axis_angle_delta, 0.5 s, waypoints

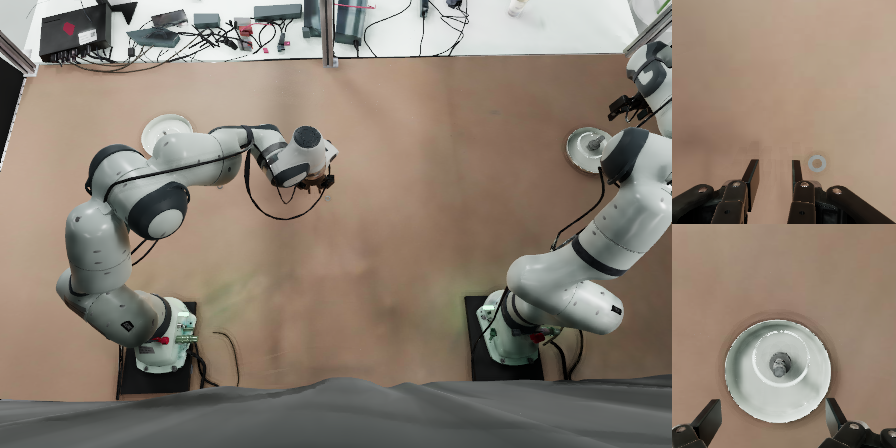R 581 -931 185, 0 0 -100, 1 -100 0, 87. L 414 65 56, 2 0 -100, 1 -100 0, 30. Camera -143 -3 1309, 33 0 -95, -2 -100 -1

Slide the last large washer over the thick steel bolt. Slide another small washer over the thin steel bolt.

right position: 0.0 0.0 0.0
left position: -1.0 -3.0 -1.8; rotation: 0.06 1.00 0.02 1.5; gripper: 3.1
